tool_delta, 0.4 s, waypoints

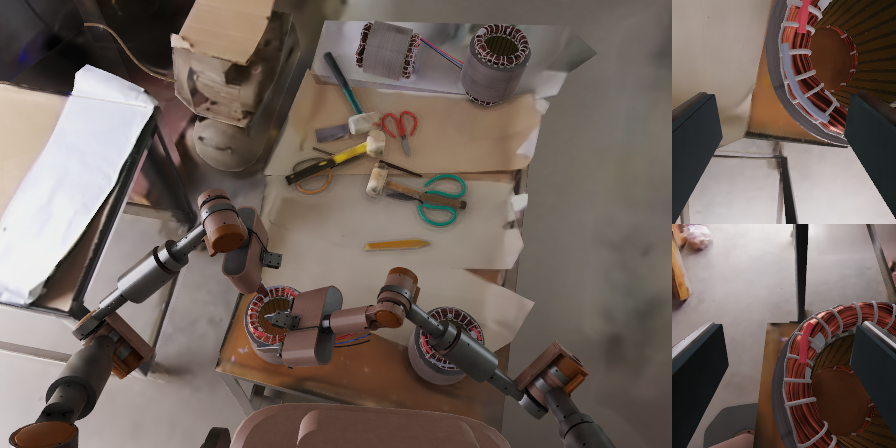R -107 1129 330, -74 66 8, 18 8 98, 57. L -124 1136 451, 20 98 -6, -10 -4 -99, 56. Camera 1329, 2 89 45, 100 -2 0

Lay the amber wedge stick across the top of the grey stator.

R497501501499500501499 L402489461501498497501
